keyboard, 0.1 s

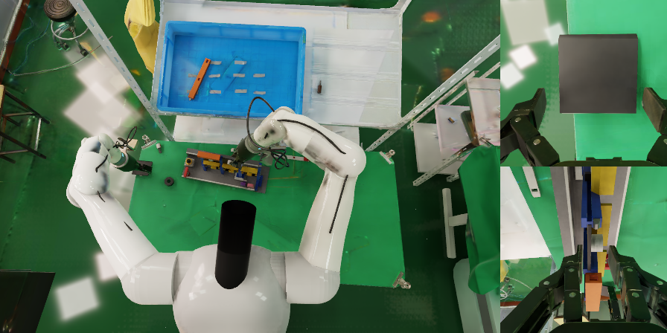R -58 1135 386, -34 94 7, -20 0 -98, 27. L -500 1328 395, -1 100 9, 100 2 -9, 94. Camera 1347, 1 95 30, 100 -1 0

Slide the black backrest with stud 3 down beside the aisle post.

L> f3
